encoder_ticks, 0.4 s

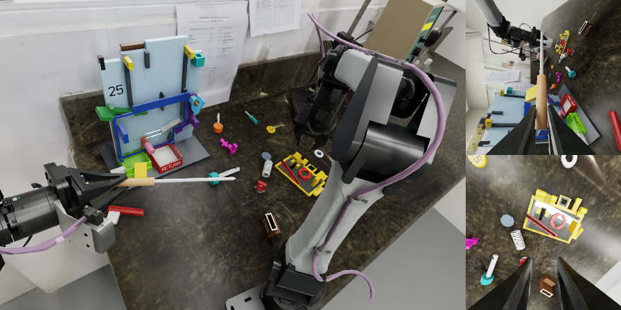R joints -37 105 87 -67 5 16, 280 -457 140, 1 -11 -99, -80 -60 6, 29. L joints -19 67 23 26 55 89, 238 5 214, 25 -95 -17, -31 9 -95, 13. Camera -34 6 597, 54 -41 -74, -41 -89 20
1629,3248,3033,1289,2102,2227,29,1835,2808,2312,2341,2676,3055,13

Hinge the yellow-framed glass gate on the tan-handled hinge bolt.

1542,3296,3014,1325,2083,2282,30,1835,2808,2312,2341,2676,3055,0
